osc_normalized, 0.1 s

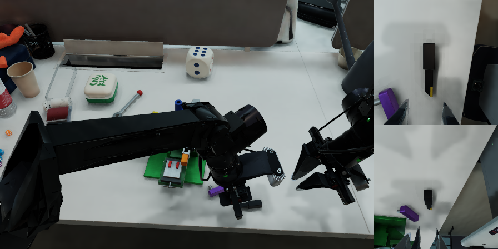R 299 -244 102, -8 50 -86, -99 -15 0, 26. L 286 -123 60, 5 -33 -94, -99 -15 0, 32. Camera -32 -36 616, 68 5 -73, 7 -100 0

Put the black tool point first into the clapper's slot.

[0.000, 0.000, 0.000, 0.000, 0.000, 0.000, 0.42, 0.007, -0.021, -0.046, -0.035, 0.009, 0.000, 0.28]
